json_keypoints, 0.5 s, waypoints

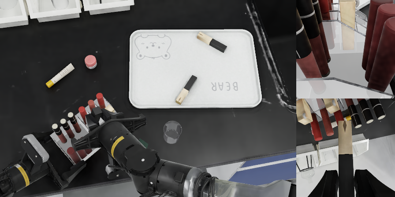R 315 66 204, 77 38 -52, -30 92 24, 16. L 312 167 27, 47 -78 -41, -85 -52 1, 93. Camera 0 8 968, 41 -7 -91, -17 -99 0
{"right": {"points": [223.3, 20.2, 265.9, 320.7, 49.3, 199.7, 309.9, 82.8, 208.3]}, "left": {"points": [255.3, 260.3, 76.3, 264.0, 137.4, 27.1, 360.4, 196.7, 26.2]}}

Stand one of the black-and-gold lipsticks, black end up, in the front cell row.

{"right": {"points": [222.0, 24.1, 235.8, 320.8, 53.8, 173.5, 313.1, 73.7, 174.4]}, "left": {"points": [255.2, 260.2, 76.4, 267.1, 139.0, 27.4, 357.4, 194.8, 26.3]}}
